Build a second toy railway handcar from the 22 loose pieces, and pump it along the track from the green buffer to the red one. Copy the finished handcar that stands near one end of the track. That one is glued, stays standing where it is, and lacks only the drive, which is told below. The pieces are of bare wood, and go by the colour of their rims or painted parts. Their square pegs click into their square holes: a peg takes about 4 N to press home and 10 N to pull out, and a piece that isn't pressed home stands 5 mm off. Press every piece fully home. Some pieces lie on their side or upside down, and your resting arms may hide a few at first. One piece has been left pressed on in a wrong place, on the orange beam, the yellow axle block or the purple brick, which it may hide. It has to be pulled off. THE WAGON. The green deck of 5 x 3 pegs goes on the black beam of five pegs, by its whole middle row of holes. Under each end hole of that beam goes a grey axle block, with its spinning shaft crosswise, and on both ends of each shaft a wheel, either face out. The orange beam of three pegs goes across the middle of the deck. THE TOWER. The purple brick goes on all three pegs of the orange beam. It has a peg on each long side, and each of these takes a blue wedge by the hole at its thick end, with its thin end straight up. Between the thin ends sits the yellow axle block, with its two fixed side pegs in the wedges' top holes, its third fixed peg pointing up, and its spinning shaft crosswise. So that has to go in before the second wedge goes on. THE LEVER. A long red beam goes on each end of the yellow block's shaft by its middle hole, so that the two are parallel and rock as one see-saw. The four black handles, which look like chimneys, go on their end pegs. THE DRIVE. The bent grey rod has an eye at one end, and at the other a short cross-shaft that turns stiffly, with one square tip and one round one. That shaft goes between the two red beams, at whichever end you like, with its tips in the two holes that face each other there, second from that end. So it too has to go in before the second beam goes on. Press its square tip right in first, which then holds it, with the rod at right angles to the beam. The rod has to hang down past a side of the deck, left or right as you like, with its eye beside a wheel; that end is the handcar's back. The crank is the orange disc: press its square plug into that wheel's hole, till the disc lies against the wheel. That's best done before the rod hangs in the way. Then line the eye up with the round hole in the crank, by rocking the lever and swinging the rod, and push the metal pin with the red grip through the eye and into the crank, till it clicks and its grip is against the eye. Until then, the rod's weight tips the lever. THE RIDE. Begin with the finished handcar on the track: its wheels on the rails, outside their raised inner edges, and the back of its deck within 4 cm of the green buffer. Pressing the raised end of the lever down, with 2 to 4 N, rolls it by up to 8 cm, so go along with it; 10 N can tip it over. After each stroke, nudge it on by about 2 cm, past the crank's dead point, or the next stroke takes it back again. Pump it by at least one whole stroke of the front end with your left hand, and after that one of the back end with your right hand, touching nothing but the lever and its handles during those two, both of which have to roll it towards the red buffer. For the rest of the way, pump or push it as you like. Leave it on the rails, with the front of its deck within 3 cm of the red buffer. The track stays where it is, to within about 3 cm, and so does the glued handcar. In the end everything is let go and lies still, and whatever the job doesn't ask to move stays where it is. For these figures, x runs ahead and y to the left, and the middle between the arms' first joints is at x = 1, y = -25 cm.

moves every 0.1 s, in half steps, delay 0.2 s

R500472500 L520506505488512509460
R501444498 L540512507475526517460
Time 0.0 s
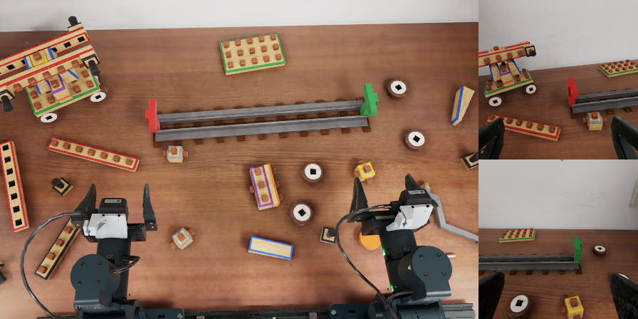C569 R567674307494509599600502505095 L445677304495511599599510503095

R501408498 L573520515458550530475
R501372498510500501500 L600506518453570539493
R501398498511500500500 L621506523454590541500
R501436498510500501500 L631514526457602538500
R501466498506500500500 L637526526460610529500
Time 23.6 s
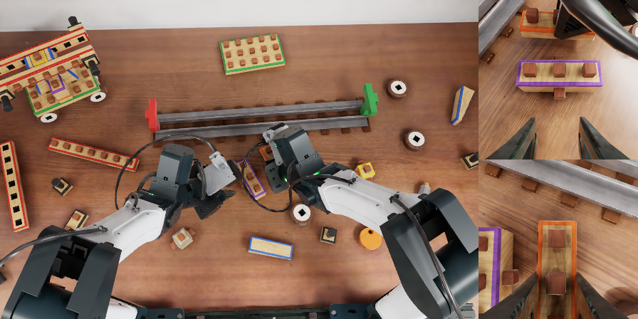C569 R521716329476584548590500543031 L495711315561572534550499413038

R515526488496508492490
R515524488496506492490
R515524488496506492490
R513524488496506492490
R510522489496504494490
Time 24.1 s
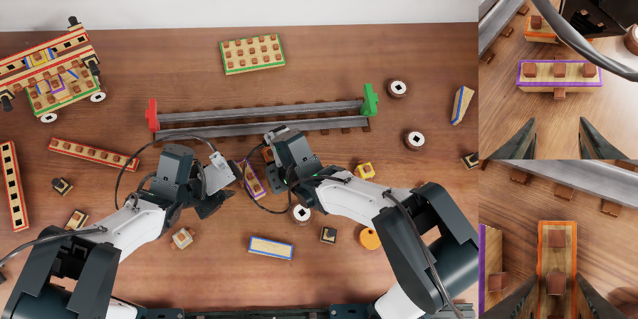C569 R522718329479585548591499541031 L495711315561572534550499413038

R509514493
R505506498
R505506498
R505506498499502497528 L500500500500500500529
R505506498499502497528 L500500500500500500529
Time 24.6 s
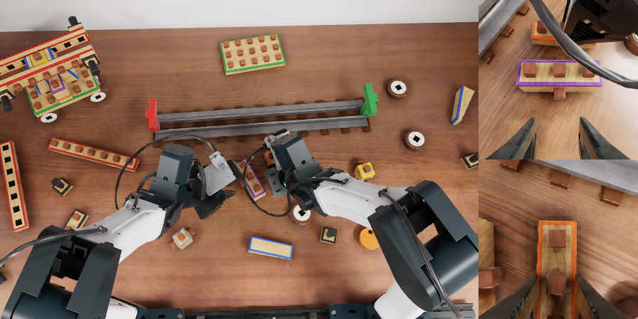C569 R523720328481586548592498540031 L495711315561572534550499413038

R503504497498502499522 L500500500500500500514
hold
R497496501
R497496501
R501480492 L473500516491482501500
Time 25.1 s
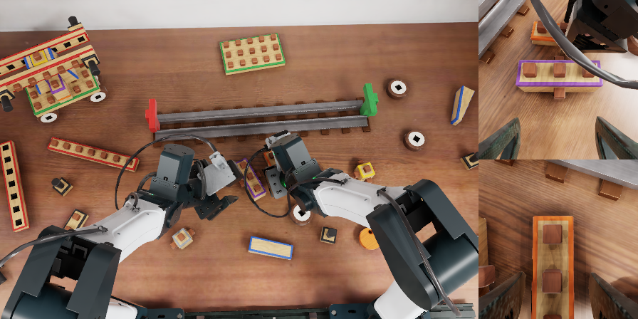C569 R523721327482586547592498539057 L495711315561572534550499413067

R506464483 L447500530482466504500
R509444474 L397488534468436506500
R504426476507498505500 L364466544464414506500
R497434490511498506500 L340452546464400506500
R494458500509498505500 L330452545464394506500
R497480501 L322460537463392508500
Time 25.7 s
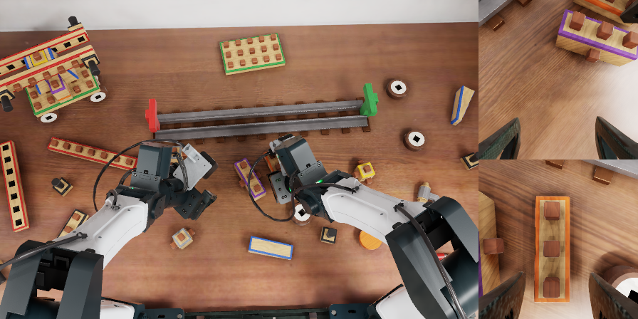C569 R525714322483587546592497539057 L475711315543584534579483441067

R498486499 L319466532463392508500
R497484501 L316466529463394508500
R497484501 L315472520462394506500
R497484501 L315478510460394505500
R497486503 L315476503459394507500
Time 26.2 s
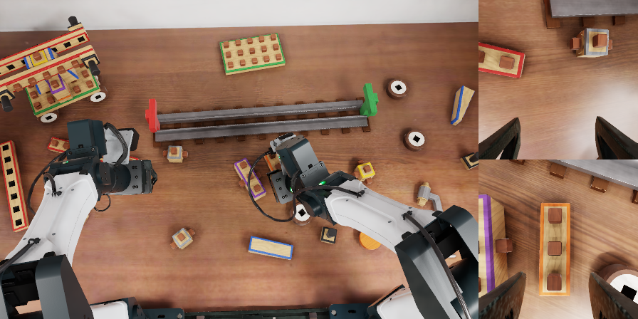C569 R526713322483587546592497540057 L439704318518595527597478512067

R497494501 L318480500459396507500
L321486497461398510500
L353518496467416510500
L386548498475434510500
L436564495481460506500
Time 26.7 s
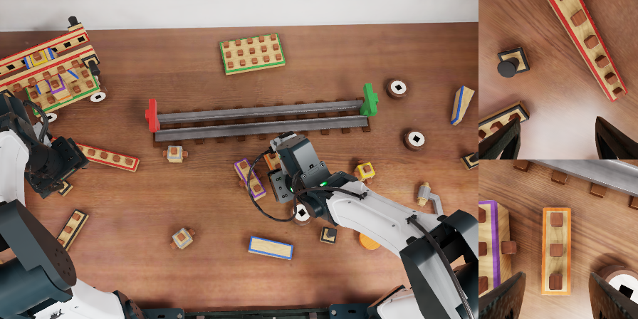C569 R525712323482586547592498540057 L405700318505600509568491573067

L464564494488478504500
L477540500494488506500
L486528491490492503500
L493526485487494500500
L493526485489496500500
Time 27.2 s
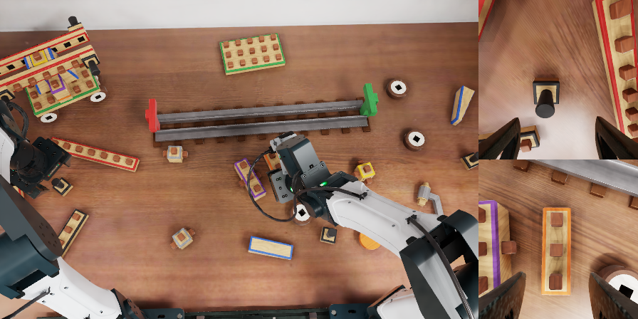C569 R525712323482586547592498540057 L398707319501600505556495583067

L492524487489496500500
L492524487489496500500
L494520487491496501500
L494510492496498501500
L495502496
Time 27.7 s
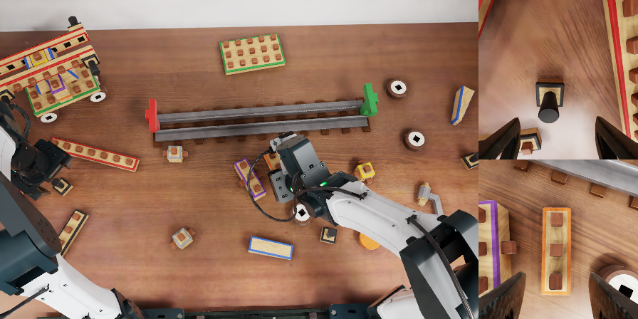C569 R525712323482586547592498540057 L397710318501600501555498583067

hold
hold
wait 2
L497514501500506500500
L496528501499514502500
L498526499499514502500
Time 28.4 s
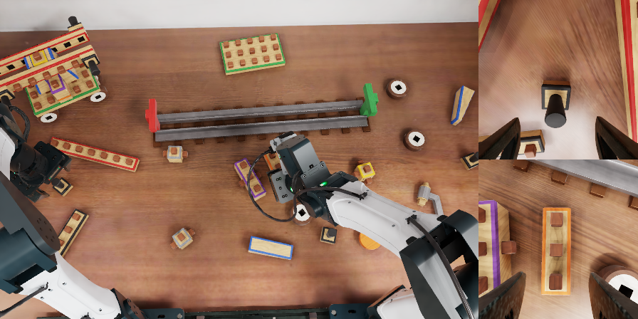C569 R525712323482586547592498540057 L397711318501600501554499584067

L499526496498512499500
L498522499500510500500
L498524499500508500500
L501520496498508499500
L501518498498506499500
